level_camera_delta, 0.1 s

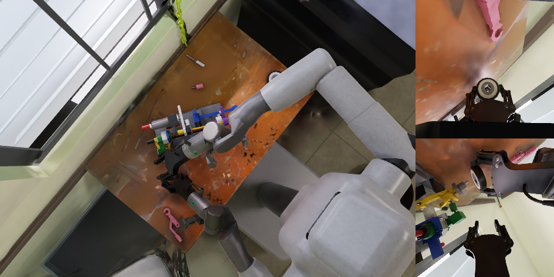R -147 1161 -26, -73 54 -42, 22 -39 -89, 48. L -116 1282 -59, -59 66 46, -80 -57 -19, 67. Camera 1330, 1 100 7, 100 -1 0

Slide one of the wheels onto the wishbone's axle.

R500500500500500500501 L500506500506494495459
